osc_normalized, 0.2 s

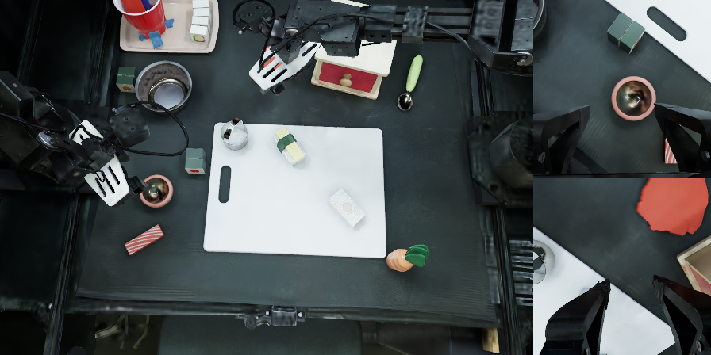R 129 12 91, 10 7 -99, 69 -72 1, 42. L -74 283 110, 17 -31 -93, -81 -59 6, 62. Camera -289 27 845, 28 2 -96, 4 -100 -1

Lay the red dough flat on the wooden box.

[0.130, 0.075, -0.065, -0.104, 0.002, -0.001, -0.34, -0.110, 0.017, -0.039, 0.086, -0.003, -0.029, -1.00]
